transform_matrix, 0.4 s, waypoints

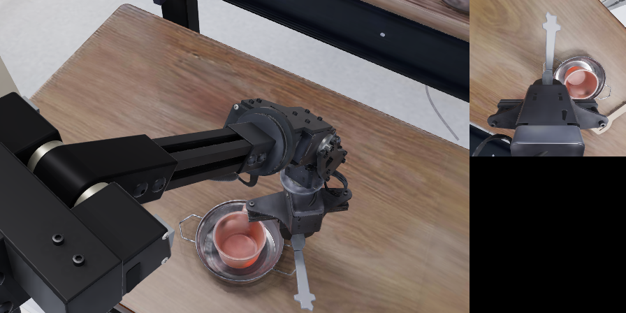R 287 -62 88, 0 -4 -100, -63 78 -3, 15. Camera 30 -148 635, 45 28 -84, 53 -85 0
matrix: -0.780 -0.626 0.002 0.287 -0.626 0.779 -0.035 -0.062 0.020 -0.029 -0.999 0.088; gripper: 0.015

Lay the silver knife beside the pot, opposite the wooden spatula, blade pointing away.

matrix: -0.940 -0.342 0.007 0.286 -0.342 0.939 -0.020 -0.124 0.001 -0.021 -1.000 0.077; gripper: 0.000
